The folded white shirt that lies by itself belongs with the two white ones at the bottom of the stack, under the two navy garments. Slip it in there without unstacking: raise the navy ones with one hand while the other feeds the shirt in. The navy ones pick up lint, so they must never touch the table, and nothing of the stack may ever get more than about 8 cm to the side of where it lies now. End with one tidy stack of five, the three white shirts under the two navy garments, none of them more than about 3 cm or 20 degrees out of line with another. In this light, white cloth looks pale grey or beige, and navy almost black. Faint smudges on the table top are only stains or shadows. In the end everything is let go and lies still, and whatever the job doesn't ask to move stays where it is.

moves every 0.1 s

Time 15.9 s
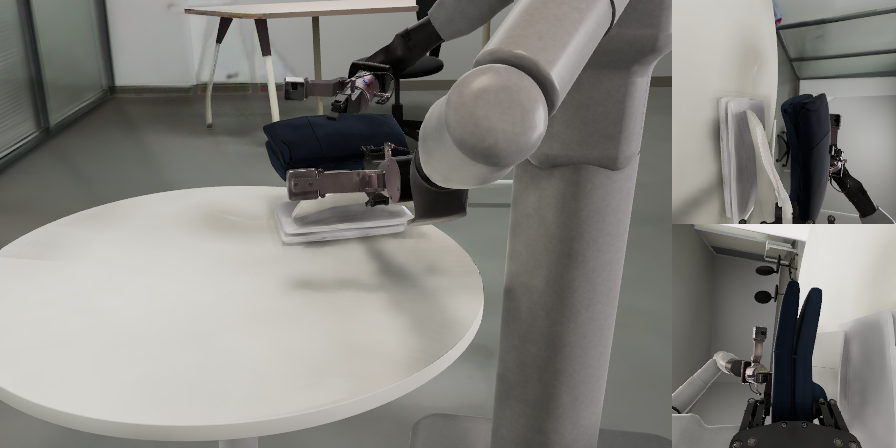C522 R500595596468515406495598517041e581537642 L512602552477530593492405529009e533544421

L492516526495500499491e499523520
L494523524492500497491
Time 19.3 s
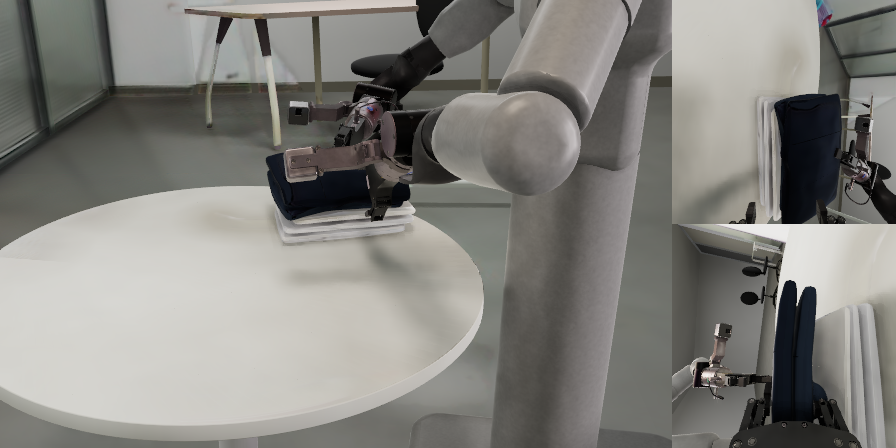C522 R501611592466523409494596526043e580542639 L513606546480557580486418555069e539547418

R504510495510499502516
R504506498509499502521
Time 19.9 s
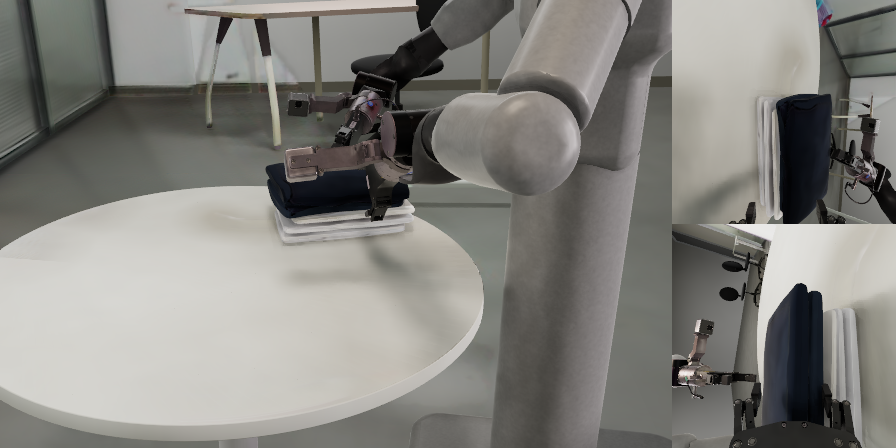C522 R500612595466532412490592537066e582539641 L513606546480557580486418555069e539547418

R497491526
R501479526
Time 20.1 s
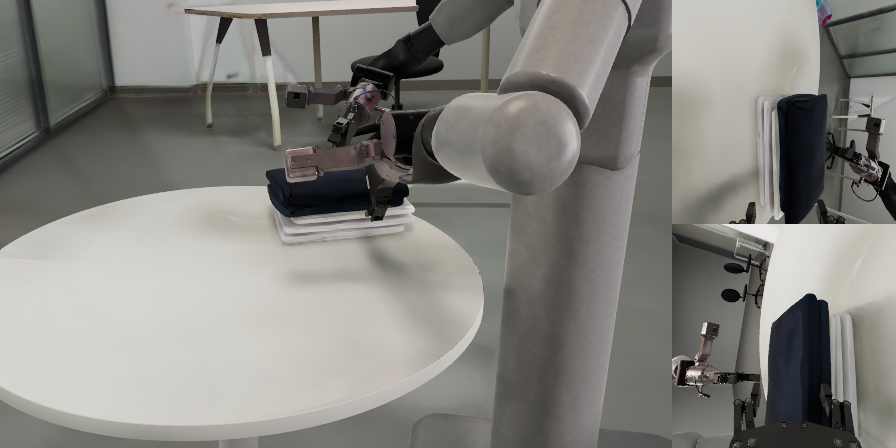C522 R499609600465531411490593536067e581538642 L513606546480557580486418555069e539547418

R504471526
R504475520
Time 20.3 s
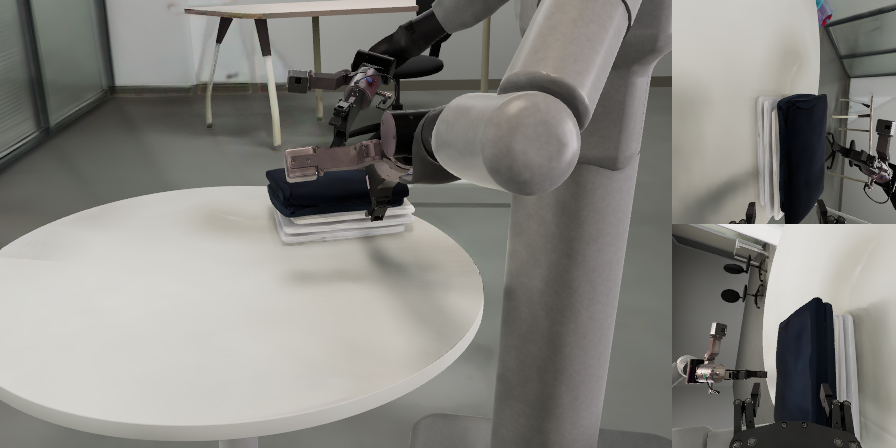C522 R500603605465532412491593537067e583534644 L513606546480557580486418555069e539547418

R503482514
R503494507
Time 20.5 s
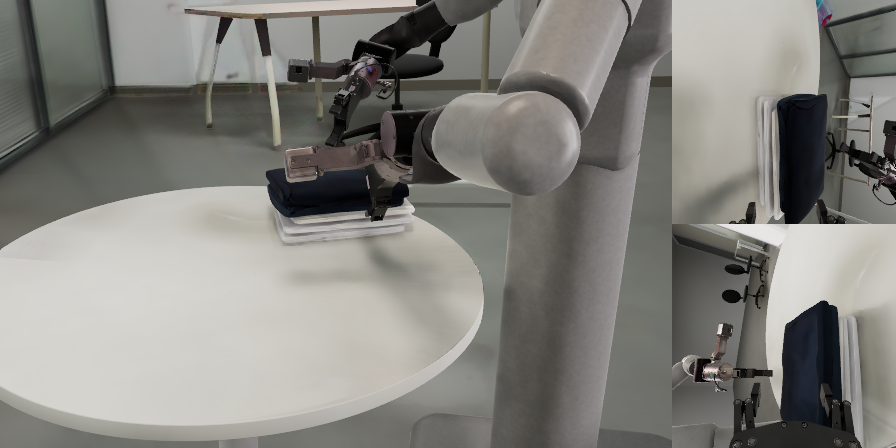C522 R500597608465532412490592537067e585531645 L513606546480557580486418555069e539547418

R502501503
R502505500
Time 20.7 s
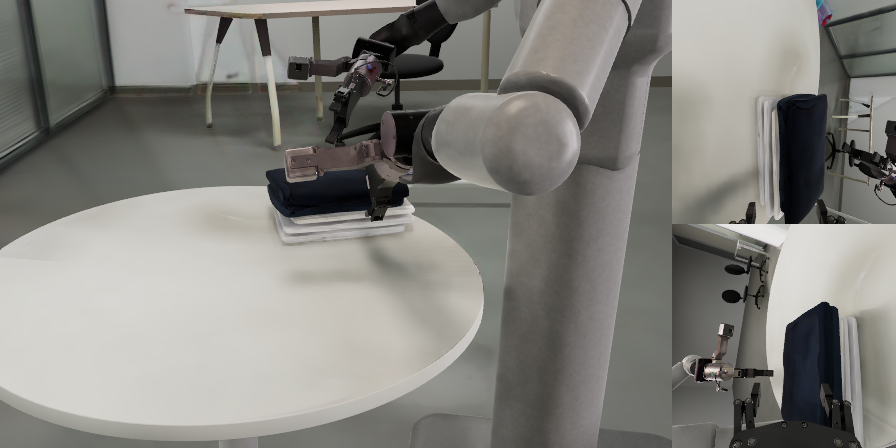C522 R500597608465532412490592537067e585531646 L513606546480557580486418555069e539547418

R503505500
R503505500
R502506501
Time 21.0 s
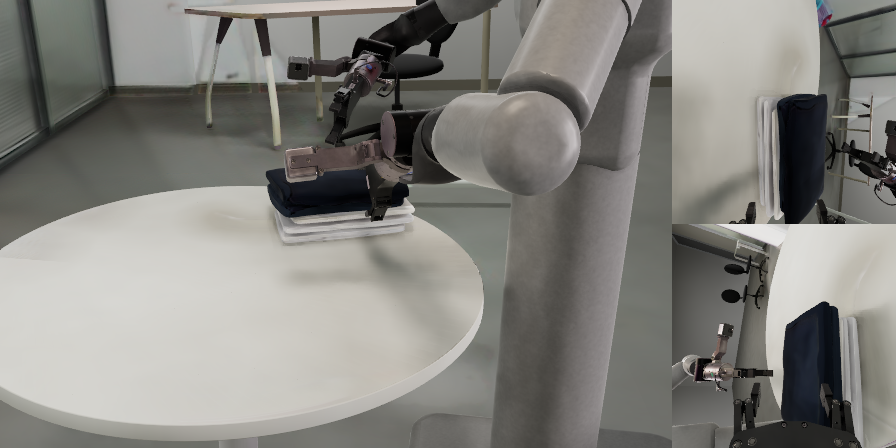C522 R500597608465532412490592537067e585531646 L513606546480557580486418555069e539547418

R502505501
R501503500
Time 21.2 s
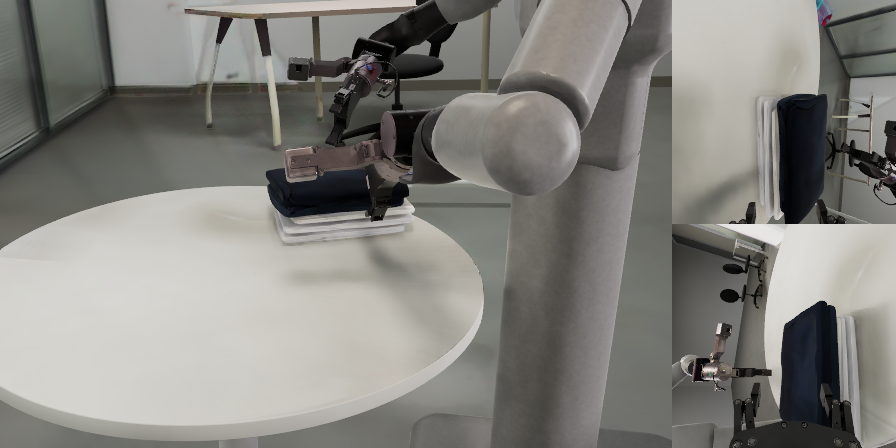C522 R500598608465533412491592538067e585531646 L513606546480557580486418555069e539547418

R501502499
hold
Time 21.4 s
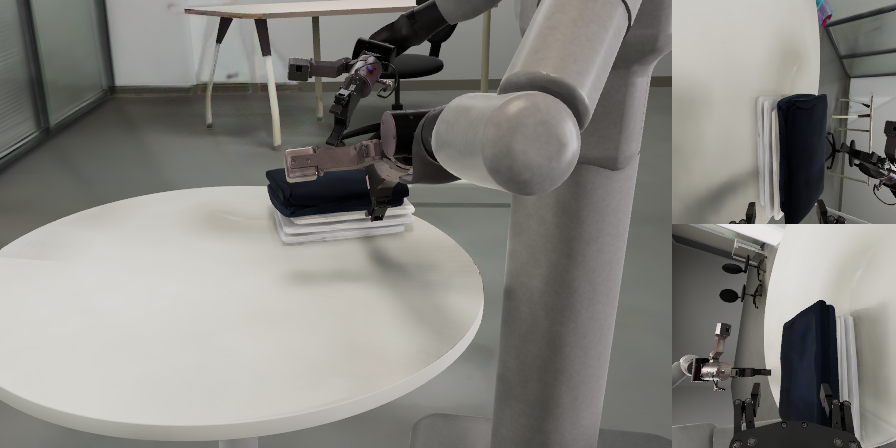C522 R500598608465533412491592538067e585531646 L513606546480557580486418555069e539547418

hold
hold
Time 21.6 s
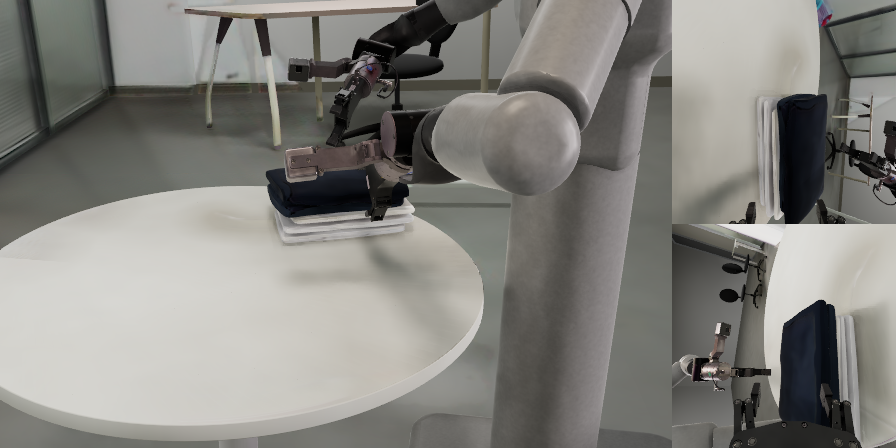C522 R500598608465533412491592538067e585531646 L513606546480557580486418555069e539547418

hold
hold
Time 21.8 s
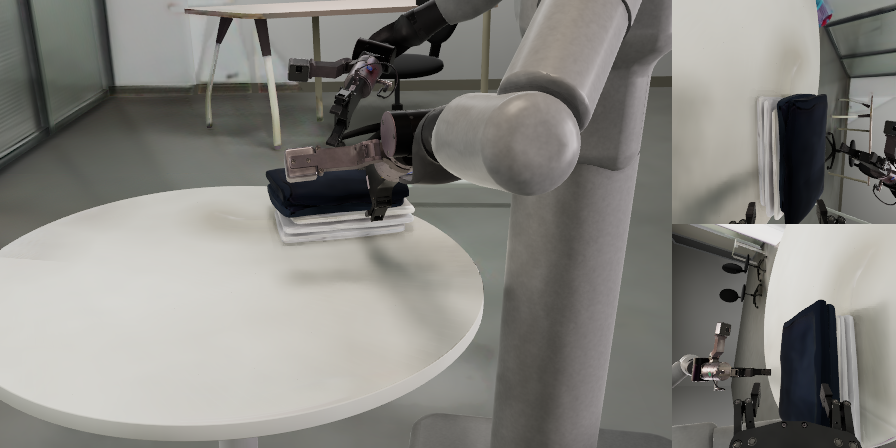C522 R500598608465533412491592538067e585531646 L513606546480557580486418555069e539547418

hold
hold
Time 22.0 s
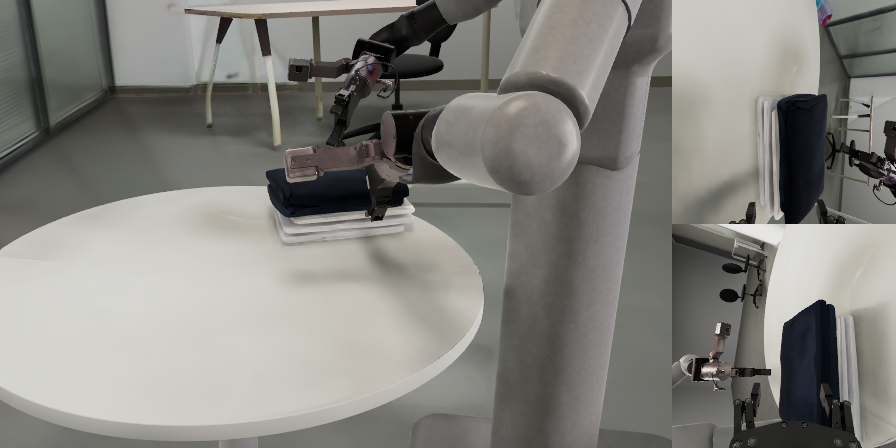C522 R500598608465533412491592538067e585531646 L513606546480557580486418555069e539547418

hold
hold
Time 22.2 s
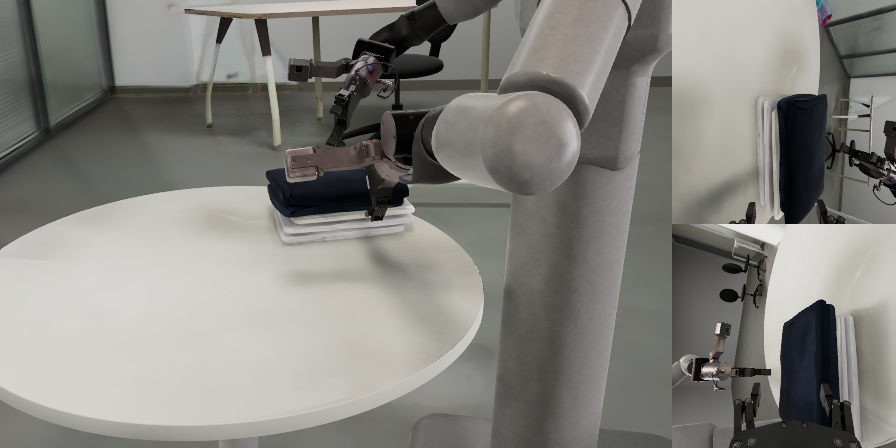C522 R500598608465533412491592538067e585531646 L513606546480557580486418555069e539547418

hold
hold
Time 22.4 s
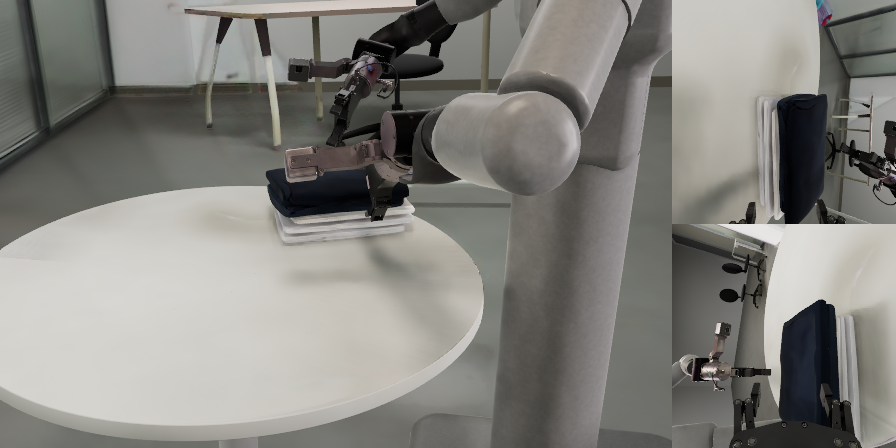C522 R500598608465533412491592538067e585531646 L513606546480557580486418555069e539547418

hold
hold
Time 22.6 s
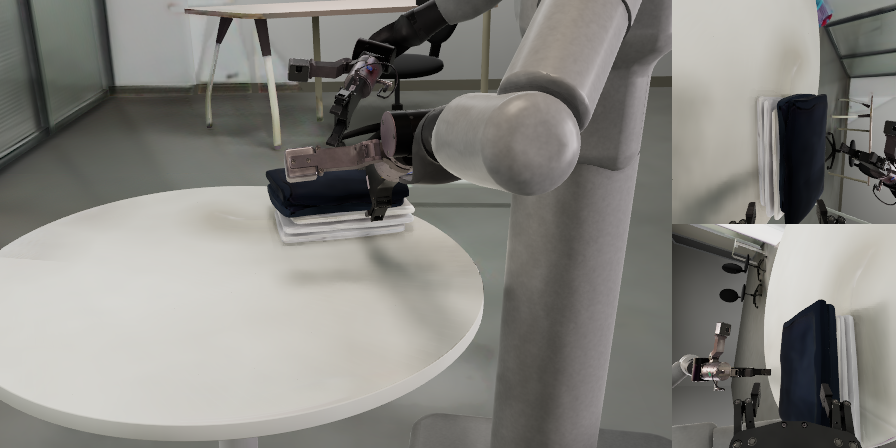C522 R500598608465533412491592538067e585531646 L513606546480557580486418555069e539547418

done
